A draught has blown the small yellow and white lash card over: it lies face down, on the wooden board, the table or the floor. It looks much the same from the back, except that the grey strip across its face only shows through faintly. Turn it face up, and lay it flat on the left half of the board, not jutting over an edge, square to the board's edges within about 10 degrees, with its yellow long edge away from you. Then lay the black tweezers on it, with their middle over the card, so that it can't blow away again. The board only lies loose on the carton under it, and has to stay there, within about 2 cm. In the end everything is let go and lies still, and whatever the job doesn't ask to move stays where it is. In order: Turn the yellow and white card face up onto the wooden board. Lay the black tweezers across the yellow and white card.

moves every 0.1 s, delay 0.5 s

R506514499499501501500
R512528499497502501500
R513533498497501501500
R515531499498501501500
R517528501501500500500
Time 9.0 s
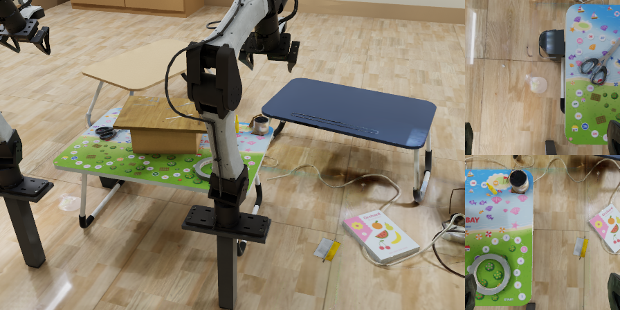C532 R526607533515586548597497475098 L353610579511589544597499477098

R518530501501500500500
R513521502
R513521503501499499500
R515524504501499500500
R518534502499500501500
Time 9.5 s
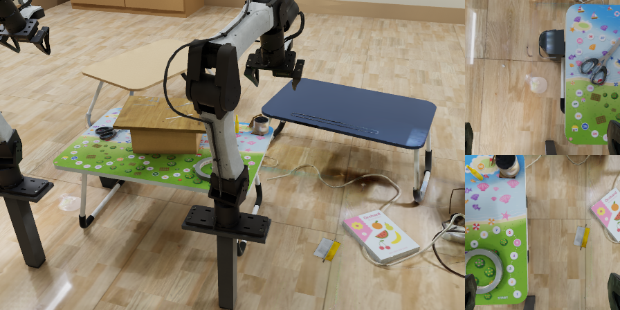C532 R532623531513591540596499471098 L353610579511589544597499477098

R514527502
R515528503499499501494
R516529503499499501494
R519537501498500501500
R514530502
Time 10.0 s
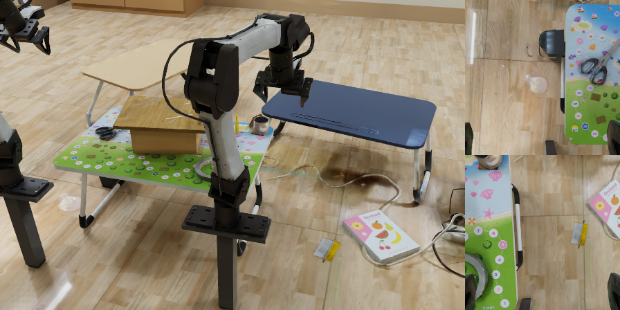C532 R537634531514592537595499468098 L353610579511589544597499477098

R515529502499499501500
R518529503499499501500
R521537501498500502500
R515531501
R514531501498500502500
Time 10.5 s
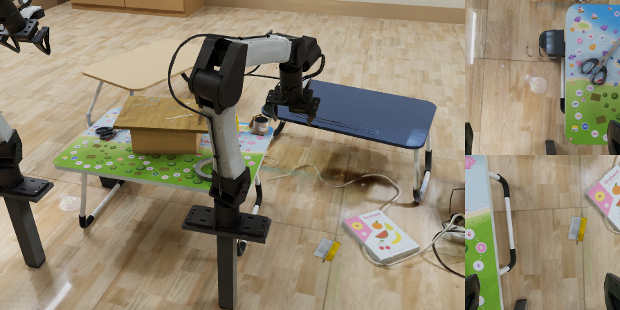C532 R544649530512594532594499466093 L353610579511589544597499477098

R516530502499500501500
R519537500498500502500
R514532498498500502500
R514531499498500502495
R516532500498500501495
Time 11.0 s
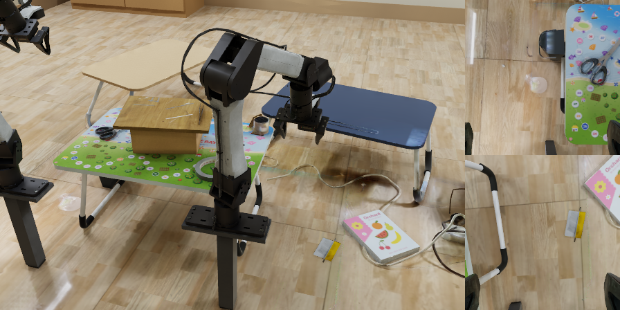C532 R550660530511595529593500464093 L353610579511589544597499477098

R519539499497501502500
R514532497497500502500
R514532497496500501500
R516533497496500501500
R519540496495501501500
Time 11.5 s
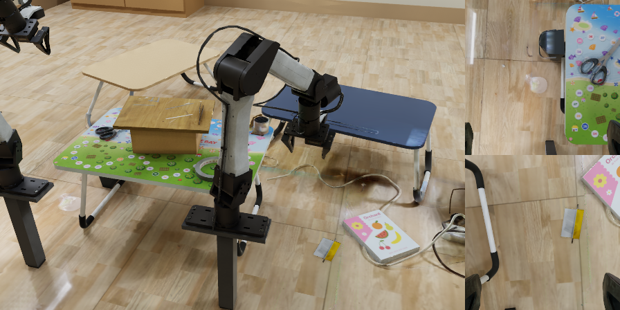C532 R557674530510596525592501462089 L353610579511589544597499477098

R516531496496501501500
R518528499497501500500
R522527502498501499500
R525535501497501500500
R518529498497501501500
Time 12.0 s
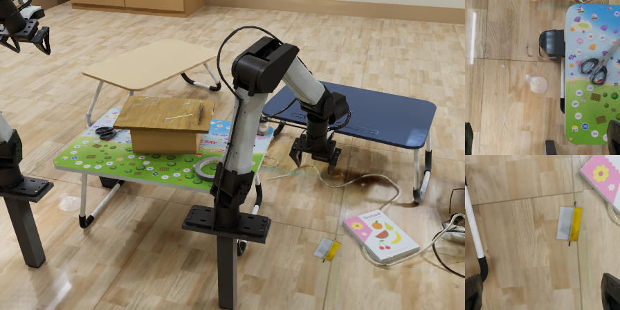C532 R562690528506598519591502459089 L353610579511589544597499477098

R517530498497501501495
R518530499497500500495
R521537500496501501500
R515531497496501501500
R513532496496501502500
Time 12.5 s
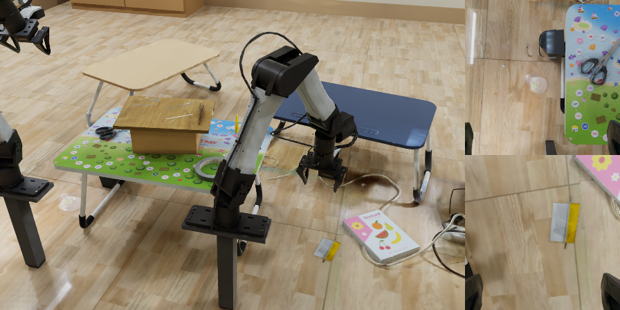C532 R568703528505599515590502457088 L353610579511589544597499477098

R514533496496501502500
R516541497495501502500
R511534495495501502500
R508534494495501503500
R508535495495501503500
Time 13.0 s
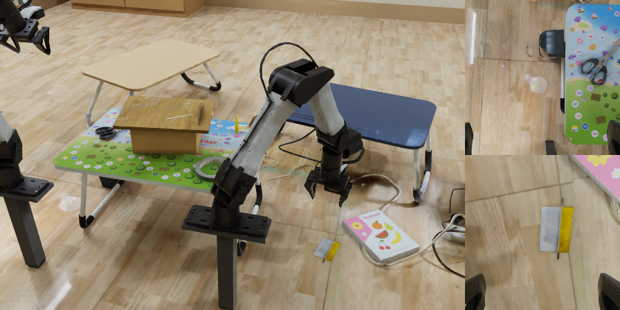C532 R573714528505599512589501455084 L353610579511589544597499477098

R511540496495502503500
R506535493495502503500
R501531492495502503500
R501525493495502503500
R502523495496502502500
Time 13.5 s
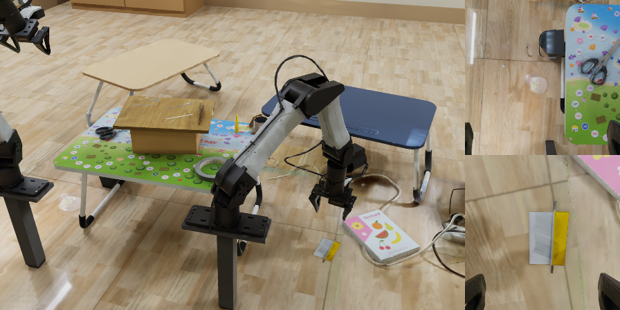C532 R579729529504600508588500453084 L353610579511589544597499477098

R500521495496502503500
R497519493496502503500
R497517493496502503500
R496515493496502504500
R496514494497502503500
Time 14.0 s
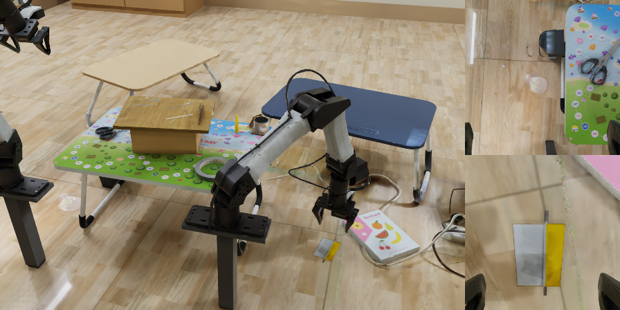C532 R582739529503600504588499453084 L353610579511589544597499477098

R495514493497502504500
R494514492496502504500
R494512493497502504500
R494509493497502504500
R493507492497502504500
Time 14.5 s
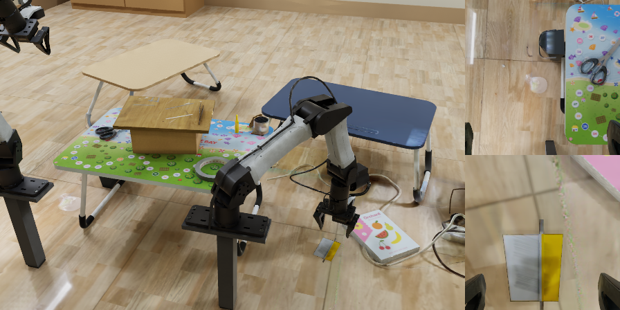C532 R583744529503600503588499452084 L353610579511589544597499477098

R494506492497501504500
R493506492497501504500
R493506492497501504500
R492506492497501504500
R493504493497501503500
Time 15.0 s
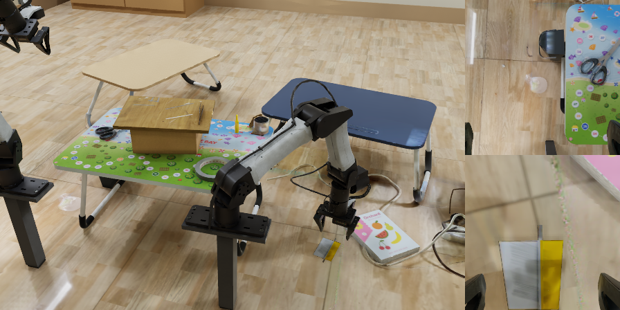C532 R583746529503600503587499451084 L353610579511589544597499477098

R496502496
hold
hold
hold
hold
hold
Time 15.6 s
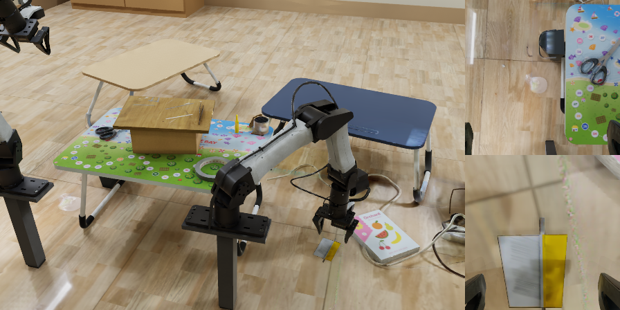C532 R581748527500600500587500451084 L353610579511589544597499477098

R495505498
R491509495
R489515494
R488519493
R492515496
R496513499
R499510501
R501508502
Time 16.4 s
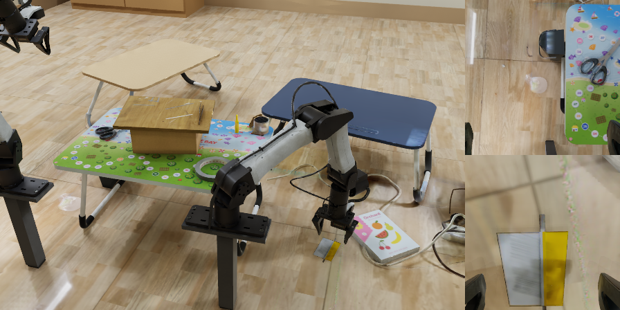C532 R579750525499600499587500450084 L353610579511589544597499477098

R501509503
R503508504
R505507505502499498500
R504507505502499498500
R504508504
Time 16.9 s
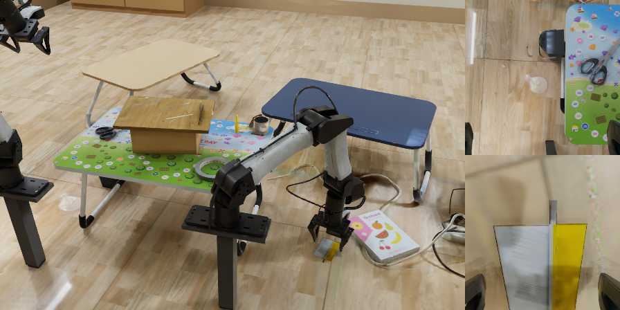C532 R577755524498600498587501450084 L353610579511589544597499477098

R502508503501499498495
R501508503501499498495
R500507503502499499495
R500507503502499499495
R499507503502499499495
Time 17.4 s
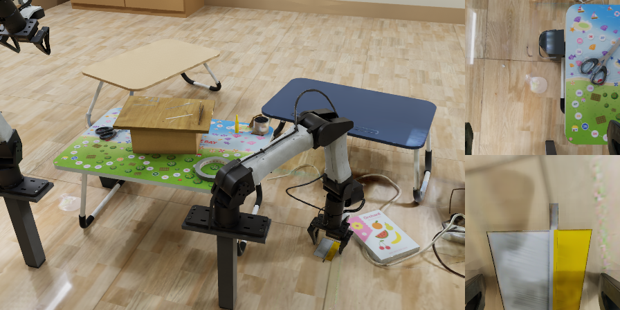C532 R578756524499600498587500450083 L353610579511589544597499477098

R499507502502499499495
R498507501502499499495
R497507501501499500495
R497507501501499500495
R497507500501499500495
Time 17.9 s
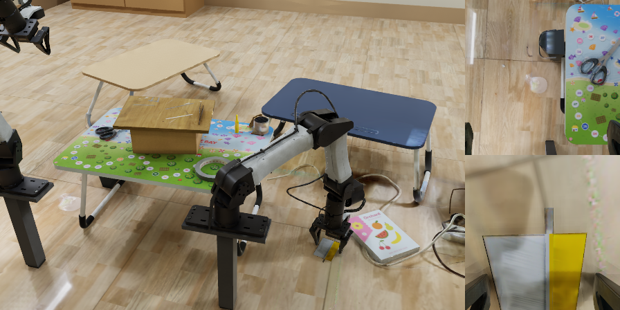C532 R578756524499600498587500450075 L353610579511589544597499477098

R496507500501499500495
R496507499501499500495
R496507499501499500495
R496507499501499500495
R495507499500499500495
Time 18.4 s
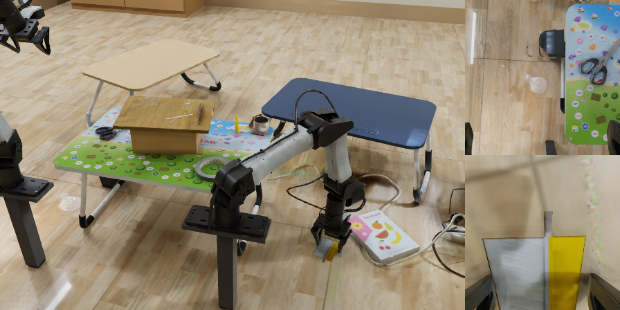C532 R579756525499600499587500450068 L353610579511589544597499477098

R495506498500499500495
R496506497500500500495
R495506497500500500495
R495506498500500500508
R495506498
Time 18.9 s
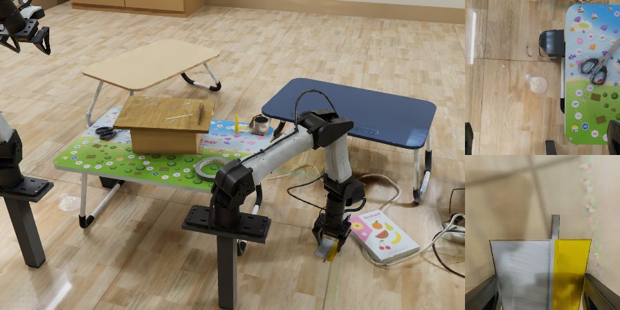C532 R579756525500600499587500450061 L353610579511589544597499477098

R496506497
R496506497
R495506497
R495506498
R495506498
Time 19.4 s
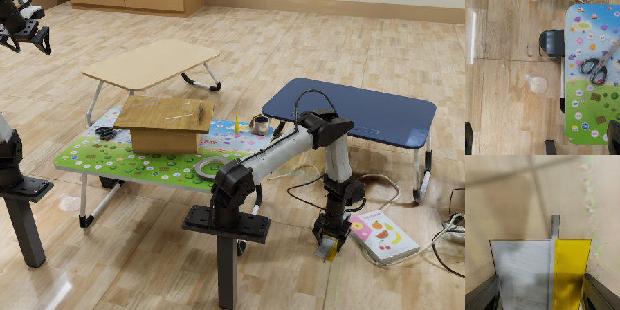C532 R579756525500600499587500450060 L353610579511589544597499477098

R495506497
R496506497
R496506497
R495506497
R495506498
R495506498
R495506497
R495495497 L507502498500503498500
R494483497501500500500 L513504496501506495500
R492469497506499498500 L519505494501508493500
R492455499510499496500 L524502493503510491500
R500448506512499494500 L523498494505510491500
R517439518518498489506 L523498494505510491500
R523435524521497487500 L523498494505510491500
R516433520521497488500 L524499494504511491500
R513448518517497491500 L519497496504509493500
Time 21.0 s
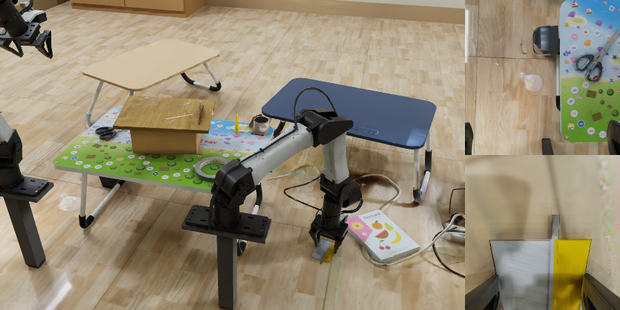C532 R570753520497600500586503450060 L357614577518589542596494472098

R510449518517496491504 L519497496504509492500
R506448517518496492500 L521498495504509492500
R501440515520495492500 L523499493504510491500
R507447516517496493500 L519497495504509493500
R508446518518495492500 L519496496504509492500
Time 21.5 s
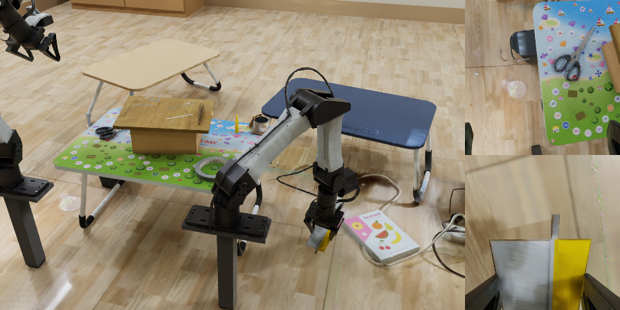C532 R570737522505599516587504450060 L363615575529586541592487463098

R502445518519495493500 L520497495504509492500
R493441515520494494500 L523499493504510491500
R498449514517495494500 L519497494504509492500
R500448516517494494500 L519496495504509492500
R496447516518493495500 L520496495505509491500
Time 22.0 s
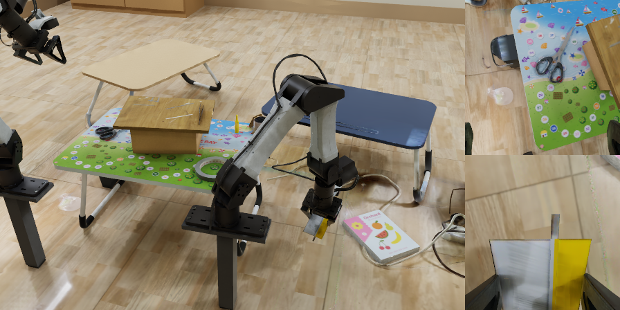C532 R568723524508594534588509454060 L369617574539583540587480455098

R489442515519493496500 L523498493504510490500
R492451513516494496500 L519496494504509492500
R490451513516493497500 L520495495504509492500
R485451512517492498500 L521496495505509491500
R480446511518491499500 L523498492504510490500
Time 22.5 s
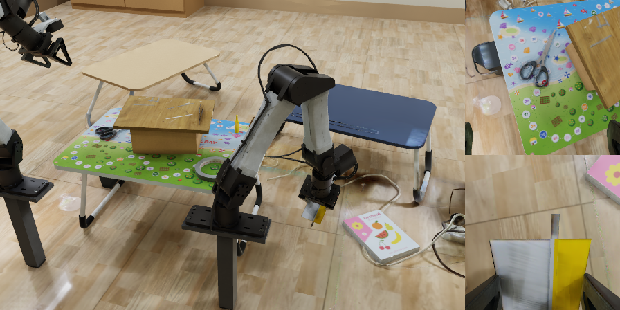C532 R565711526509587548590514459060 L374619572548580537582475448098

R484453510516492499500 L518496494504508492500
R483454511516492499500 L519494494504509491495
R478454510516491501500 L520495494505509491495
R472449510517490501500 L523497492504511490500
R479455509514492500500 L519495493504509492500
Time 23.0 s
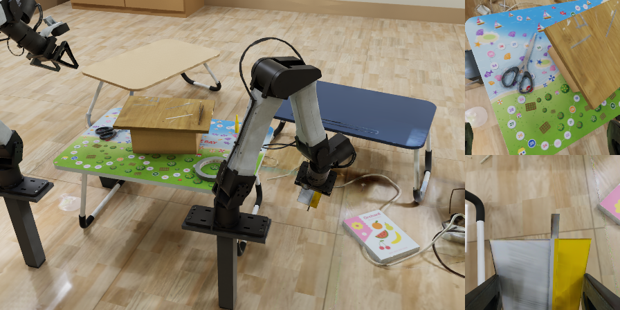C532 R560695530506576564593519468060 L381621570558575533574469440098

R477455509514491501500 L519494494504509491500
R473456509514490502500 L520495494505509491500
R467451510516489503500 L522497492504510490500
R473458508514490502500 L518494493504508491500
R471459508514490503500 L518493494504508490500
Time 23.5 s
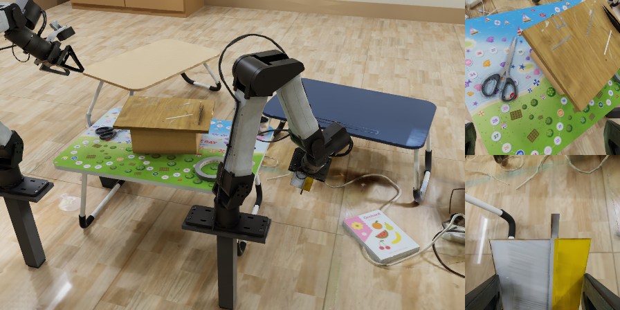C532 R554683533501566575594524477060 L386622568565570529567465434094

R467459509513489504500 L519493493504509490500
R462452511515487504500 L522495491503510489500
R468458509513489503500 L518494493503508491500
R467460508513489505500 L518494493503508490500
R464460507512489506500 L519493493503509490500
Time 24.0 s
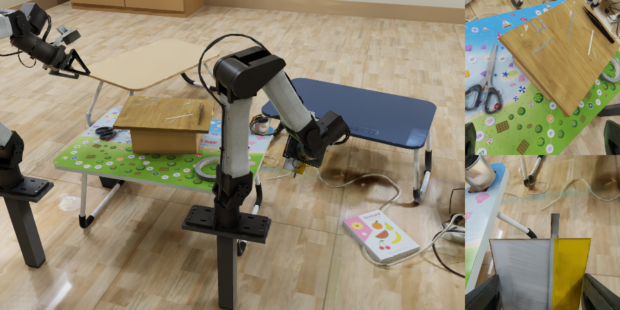C532 R548671535493556583595529488060 L392624567572565525559462428094

R460455508513487506500 L522495491503510489500
R467461506512489504500 L518493493503508491500
R466462505511489505500 L518494493502508490500
R463462506511488506500 L519494494503508490500
R457456507512487506500 L521497492502510489500
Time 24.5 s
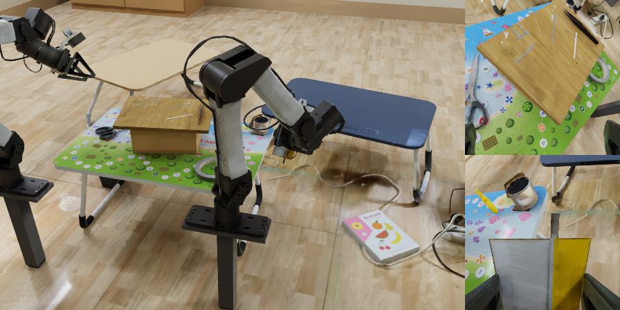C532 R537659539480544588594534505060 L398626564580558518547459422094

R466462504511489505500 L517496493502508491500
R466464503511489505500 L518495494502508491500
R463465504510488505500 L519496494501509490500
R456461506512486504500 L522498492501510490500
R466464503511489502500 L517498494500508491500
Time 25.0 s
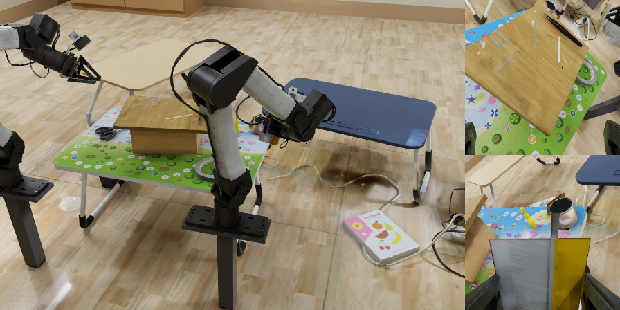C532 R526648543467533588590538520060 L404627562585551512537457417094

R467465502511489503500 L517496494501508491500
R464466503510488504500 L518495494502509490500
R455464504511485504500 L521497492502510490500
R465467501510489502500 L517497493501508491500
R466467500511489502500 L517496494501508491500
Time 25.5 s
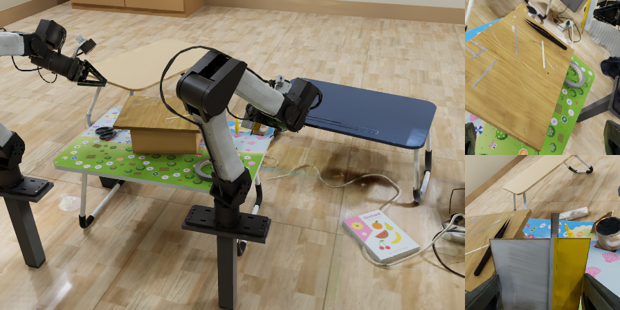C532 R515640545454524586585541534060 L410628560589545505527456415094

R463468501511489502500 L518496494501509490500
R454467501511486502500 L520498492501511490500
R466470499510489501500 L515497493501509492500
R468471499510490501500 L515495492502509491500
R464473499510490502500 L517495492502509490500
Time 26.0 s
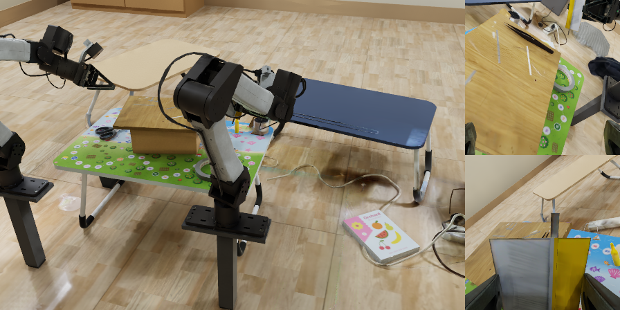C532 R502633548441515579576545548060 L416629559593537498516456412094

R454474500510487502500 L520498490502510490500
R466479499509491502500 L515498493501508492500
R469481500509492502500 L515495493502508491500
R466482500510492502500 L516494493502509490500
R457483500510489502500 L519497490502511490500
